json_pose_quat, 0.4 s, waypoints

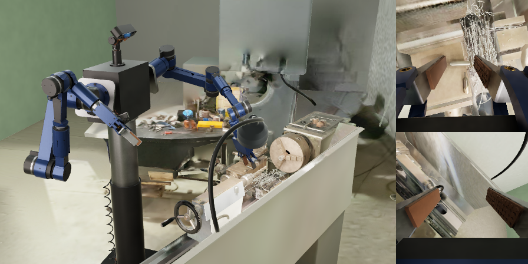R 316 -500 248, 78 2 -62, 32 -87 38, 75. L 553 211 -100, 23 36 -91, 85 -53 0, 47. Camera 938 -1614 750, -32 88 -34, 94 34 0
{"right": {"position": [0.316, -0.500, 0.248], "rotation": [0.102, 0.870, 0.236, 0.421], "gripper": 0.075}, "left": {"position": [0.553, 0.211, -0.100], "rotation": [0.105, -0.854, -0.472, -0.191], "gripper": 0.047}}

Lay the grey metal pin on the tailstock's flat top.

{"left": {"position": [0.554, 0.212, -0.103], "rotation": [0.104, -0.854, -0.474, -0.190], "gripper": 0.049}}
